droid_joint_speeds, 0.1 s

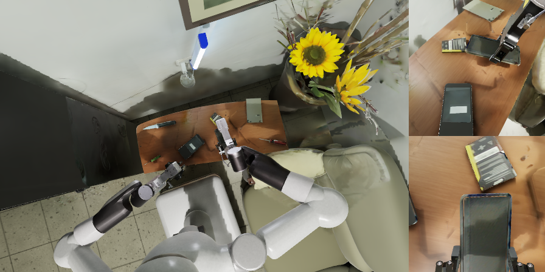R joints 73 77 -98 -118 122 32 -48, 374 -294 45, 34 1 -94, 5 -100 0, 56. L joints -47 36 73 -116 -60 51 8, 336 -66 94, 26 -64 -72, -92 -38 0, 13. Camera 336 -197 1308, 8 -1 -100, -31 -95 -1

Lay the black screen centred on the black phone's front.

[0.12, -0.02, -0.02, 0.24, -1.66, 0.87, 1.84, 0.37, 0.00, 0.00, 0.00, 0.00, 0.00, 0.00, 0.00, 0.83]
